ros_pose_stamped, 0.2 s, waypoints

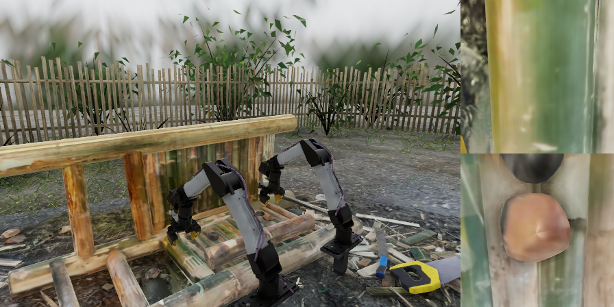R 426 -257 200, 17 -3 -99, -9 -100 1, 79. L 459 267 159, 23 -3 -97, -7 -100 1, 79. Camera -466 773 781, 75 -62 -22, -64 -77 0
right_pose: {position: {x: 0.4263, y: -0.2567, z: 0.2000}, orientation: {x: 0.995, y: -0.045, z: 0.085, w: 0.011}}
right_gripper: {position: 0.0794}
left_pose: {position: {x: 0.4586, y: 0.2673, z: 0.1586}, orientation: {x: 0.993, y: -0.035, z: 0.115, w: 0.011}}
left_gripper: {position: 0.0793}

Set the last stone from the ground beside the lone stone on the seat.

right_gripper: {position: 0.0796}
left_pose: {position: {x: 0.4664, y: 0.3030, z: 0.1776}, orientation: {x: 0.985, y: -0.047, z: 0.164, w: 0.015}}
left_gripper: {position: 0.0843}
